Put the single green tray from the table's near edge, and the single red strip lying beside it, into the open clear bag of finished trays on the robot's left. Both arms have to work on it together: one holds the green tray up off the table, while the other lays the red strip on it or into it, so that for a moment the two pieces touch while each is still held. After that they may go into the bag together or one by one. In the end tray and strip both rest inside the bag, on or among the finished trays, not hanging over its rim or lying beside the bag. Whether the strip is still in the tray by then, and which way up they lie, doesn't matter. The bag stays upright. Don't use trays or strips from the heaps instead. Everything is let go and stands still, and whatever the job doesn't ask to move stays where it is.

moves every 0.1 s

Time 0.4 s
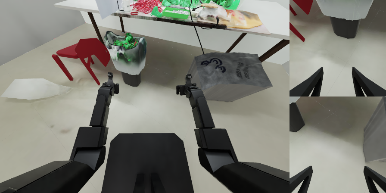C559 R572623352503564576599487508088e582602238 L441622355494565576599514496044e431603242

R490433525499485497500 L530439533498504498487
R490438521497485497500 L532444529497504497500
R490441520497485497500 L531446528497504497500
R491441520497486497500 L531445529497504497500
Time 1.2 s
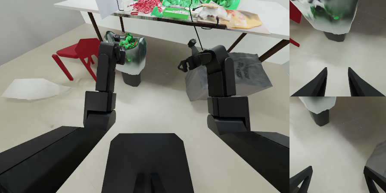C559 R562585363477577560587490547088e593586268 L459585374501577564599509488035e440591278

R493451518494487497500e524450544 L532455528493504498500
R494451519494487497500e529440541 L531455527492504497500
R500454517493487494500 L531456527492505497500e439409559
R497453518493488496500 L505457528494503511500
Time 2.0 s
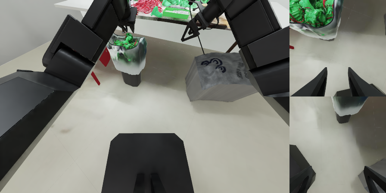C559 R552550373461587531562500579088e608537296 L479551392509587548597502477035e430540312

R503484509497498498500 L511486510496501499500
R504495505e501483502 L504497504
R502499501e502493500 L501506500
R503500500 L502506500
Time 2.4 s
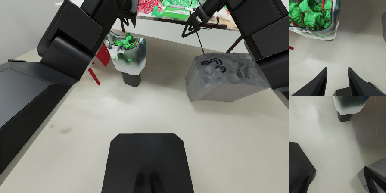C559 R551547375462589527559501581088e607529298 L481546395510588546597501476035e433533314

R505498501 L502506500
R505497501 L502506499
R505498501 L503505499
R503498501 L504503499
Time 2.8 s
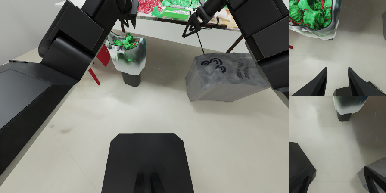C559 R553547376463589527560501580088e607529298 L481547395510589545597501477035e433533314

R501497500 L503500500
R500497500
R500498500
hold
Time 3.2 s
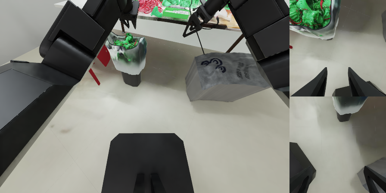C559 R553546376463589527560501580088e607529298 L481548395510589544597501476035e433533314

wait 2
B505501500
B510501500
B515502500
B518502500
B520503500
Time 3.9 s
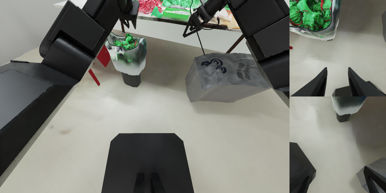C559 R553546376463589527560501580088e607529298 L481548395510589544597501476035e433533314

B520503500
B520503500
B520504500
B520504500
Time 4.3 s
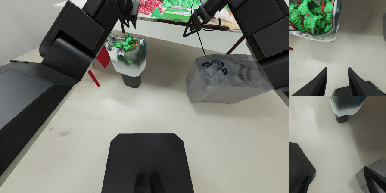C559 R553546376463589527560501580088e607529298 L481548395510589544597501476035e433533314

B520504500
B520503500
B520503500
B520503500
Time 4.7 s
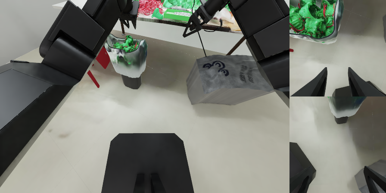C559 R553546376463589527560501580088e607529298 L481548395510589544597501476035e433533314

B520503500
B521503500
B521503500
B521503500
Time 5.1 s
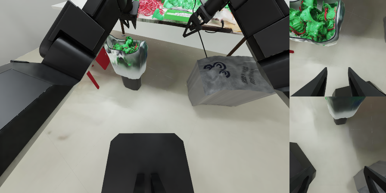C559 R553546376463589527560501580088e607529298 L481548395510589544597501476035e433533314

B520503500
B520504500
B520504500
B520504500
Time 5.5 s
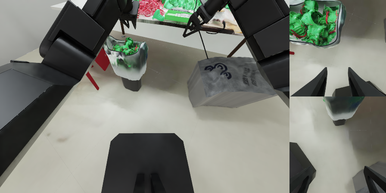C559 R553546376463589527560501580088e607529298 L481548395510589544597501476035e433533314

B520503500
B520503500
B520503500
B520503500
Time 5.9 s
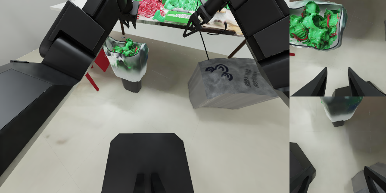C559 R553546376463589527560501580088e607529298 L481548395510589544597501476035e433533314

B520503500
B520503500
B520503500
B520504500
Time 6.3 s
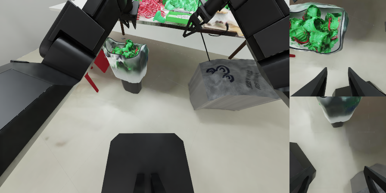C559 R553546376463589527560501580088e607529298 L481548395510589544597501476035e433533314

B520504500
B520504500
B520503500
B520503500
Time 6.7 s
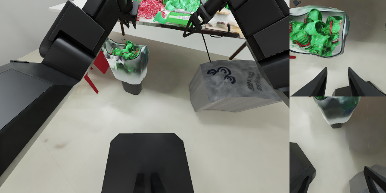C559 R553546376463589527560501580088e607529298 L481548395510589544597501476035e433533314

B520503500
B520503500
B520503500
B520503500
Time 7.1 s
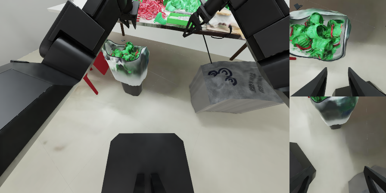C559 R553546376463589527560501580088e607529298 L481548395510589544597501476035e433533314

B520503500
B521504500
B521504500
B521504500
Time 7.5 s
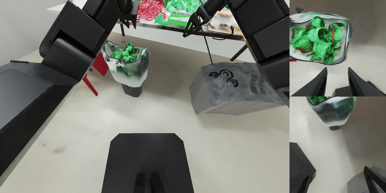C559 R553546376463589527560501580088e607529298 L481548395510589544597501476035e433533314

B520503500
B520503500
B520503500
B520503500
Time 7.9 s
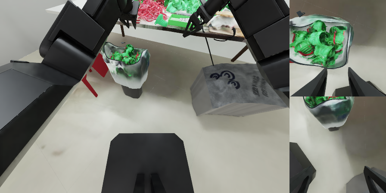C559 R553546376463589527560501580088e607529298 L481548395510589544597501476035e433533314

B520503500
B520503500
B520503500
B520504500
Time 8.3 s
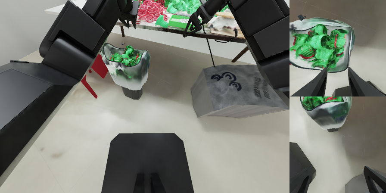C559 R553546376463589527560501580088e607529298 L481548395510589544597501476035e433533314

B520504500
B520504500
B520503500
B520503500
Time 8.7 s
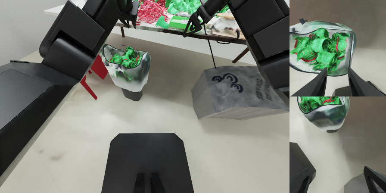C559 R553546376463589527560501580088e607529298 L481548395510589544597501476035e433533314

B520503500
B520503500
B520503500
B520503500
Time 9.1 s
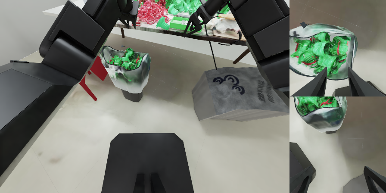C559 R553546376463589527560501580088e607529298 L481548395510589544597501476035e433533314

B520503500
B520504500
B520504500
B521504500
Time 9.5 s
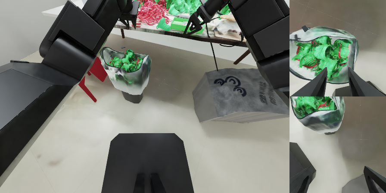C559 R553546376463589527560501580088e607529298 L481548395510589544597501476035e433533314

B521503500
B521503500
B520503500
B520503500
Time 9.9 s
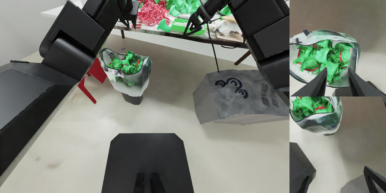C559 R553546376463589527560501580088e607529298 L481548395510589544597501476035e433533314

B520503500
B520503500
B520503500
B520504500
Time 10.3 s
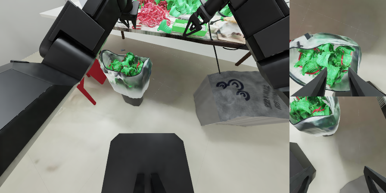C559 R553546376463589527560501580088e607529298 L481548395510589544597501476035e433533314

B520504500
B520504500
B520503500
B520503500
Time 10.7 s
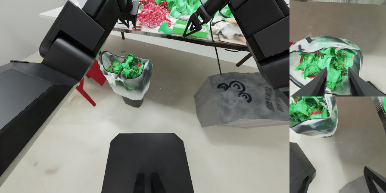C559 R553546376463589527560501580088e607529298 L481548395510589544597501476035e433533314

B520503500
B520503500
B520503500
B520503500
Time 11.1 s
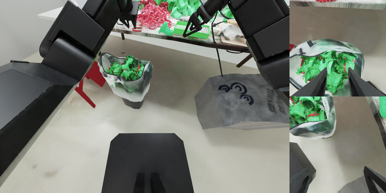C559 R553546376463589527560501580088e607529298 L481548395510589544597501476035e433533314

B520503500
B520504500
B521504500
B521504500
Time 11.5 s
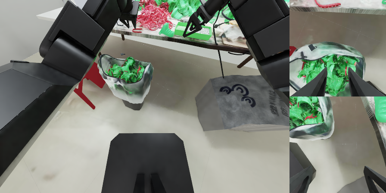C559 R553546376463589527560501580088e607529298 L481548395510589544597501476035e433533314

B521503500
B520503500
B520503500
B520503500
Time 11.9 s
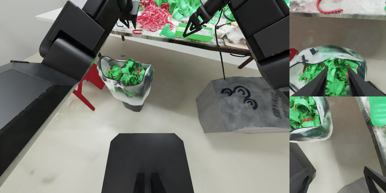C559 R553546376463589527560501580088e607529298 L481548395510589544597501476035e433533314

B520503500
B520503500
B520503500
B520503500
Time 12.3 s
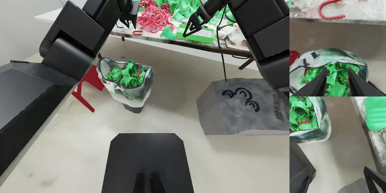C559 R553546376463589527560501580088e607529298 L481548395510589544597501476035e433533314

B520504500
B520504500
B520504500
B520503500
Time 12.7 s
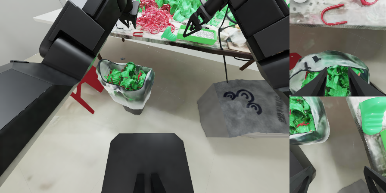C559 R553546376463589527560501580088e607529298 L481548395510589544597501476035e433533314

B520503500
B520503500
B520503500
B520503500
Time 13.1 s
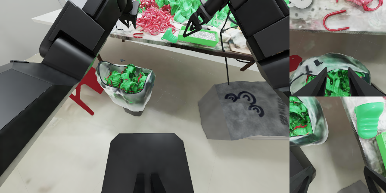C559 R553546376463589527560501580088e607529298 L481548395510589544597501476035e433533314

B520503500
B520503500
B520504500
B520504500
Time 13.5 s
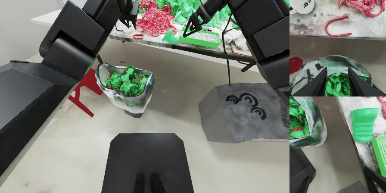C559 R553546376463589527560501580088e607529298 L481548395510589544597501476035e433533314

B521504500
B521503500
B521503500
B520503500
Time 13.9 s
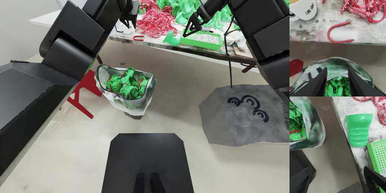C559 R553546376463589527560501580088e607529298 L481548395510589544597501476035e433533314

B520503501
B520503500
B520503500
B520503500
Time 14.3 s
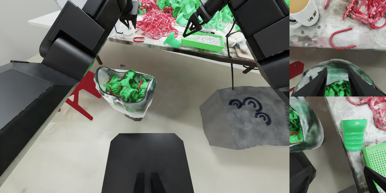C559 R553546376463589527560501580088e607529298 L481548395510589544597501476035e433533314

B520504500
B520504500
B520504500
B520503500
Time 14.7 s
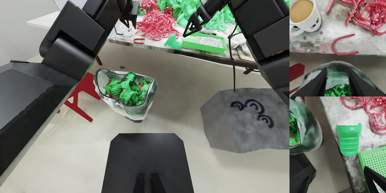C559 R553546376463589527560501580088e607529298 L481548395510589544597501476035e433533314

B520503500
B520503500
B520503500
B520503500
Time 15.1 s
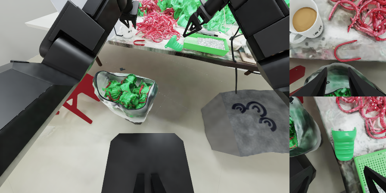C559 R553546376463589527560501580088e607529298 L481548395510589544597501476035e433533314

B520503500
B520503500
B520503500
B520504500
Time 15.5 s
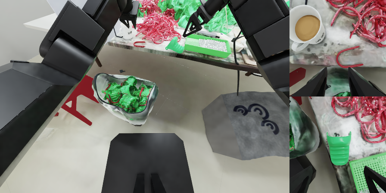C559 R553546376463589527560501580088e607529298 L481548395510589544597501476035e433533314

B515503500
B511502500
B506502500
hold
